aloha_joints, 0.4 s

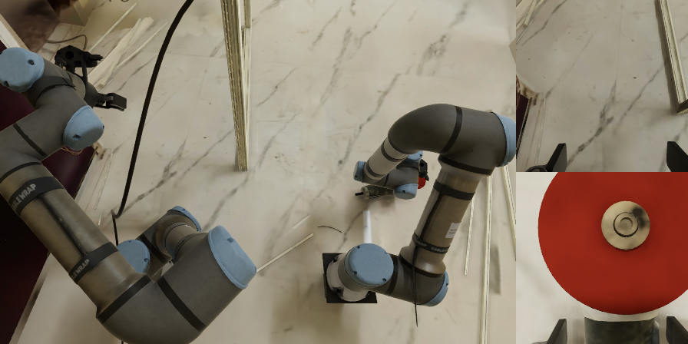R joints -105 -132 -127 -6 81 62, 418 -623 36, 4 -17 -98, -98 -21 0, 87. L joints -44 -53 -110 -87 70 42, 372 393 614, 47 0 -88, -1 -100 0, 88. Camera -179 -26 1272, 47 0 -88, 1 -100 0
[-0.771, -0.933, -1.917, -1.510, 1.230, 0.742, 1.00, -1.837, -2.310, -2.218, -0.103, 1.417, 1.088, 1.00]

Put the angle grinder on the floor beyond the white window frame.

[-0.771, -0.933, -1.917, -1.510, 1.230, 0.742, 1.00, -1.840, -2.357, -2.208, -0.066, 1.418, 1.085, 1.00]
